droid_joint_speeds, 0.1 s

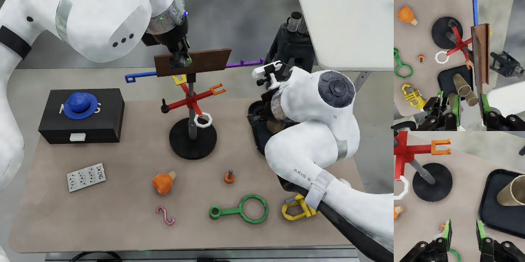R joints 14 -26 10 -136 4 141 0, 487 -189 291, 46 19 -87, 39 -92 0, 42. L joints -8 3 -34 -69 8 97 -132, 500 15 524, 38 -20 -90, 92 7 37, 32. Camera -1 -8 982, 54 0 -84, -2 -100 -1

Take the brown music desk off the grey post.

[0.00, 0.00, 0.00, 0.00, 0.00, 0.00, 0.00, 0.52, -0.01, 0.06, 0.01, 0.04, 0.06, 0.05, -0.07, 0.63]
